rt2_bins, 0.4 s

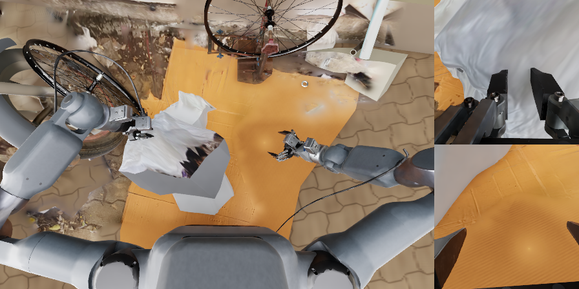R 413 -219 232, 37 62 -70, 87 -49 3, 101. L 400 261 424, 5 -37 -93, -100 -7 -3, 21. Camera 153 0 1319, 22 2 -97, 1 -100 -2

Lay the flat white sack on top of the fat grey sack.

0 128 128 128 128 128 128 0 156 103 128 131 124 103 255
